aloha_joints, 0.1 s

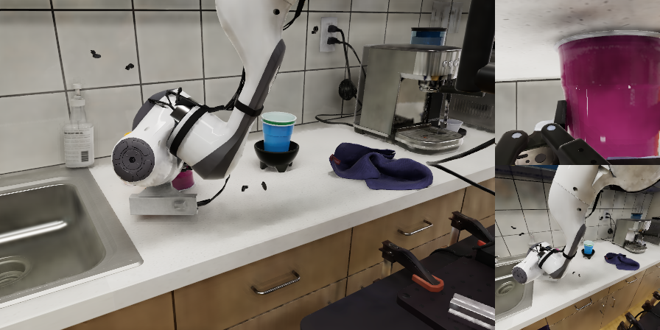R joints 23 56 13 -92 -105 114 139, 707 245 53, 78 -50 -38, 53 85 -2, 73. Camera -131 572 385, 79 -50 -35, -54 -84 0
[0.401, 0.978, 0.220, -1.602, -1.832, 1.994, 2.430, 0.84]

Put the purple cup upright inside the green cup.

[0.410, 0.989, 0.209, -1.590, -1.845, 2.008, 2.454, 0.84]
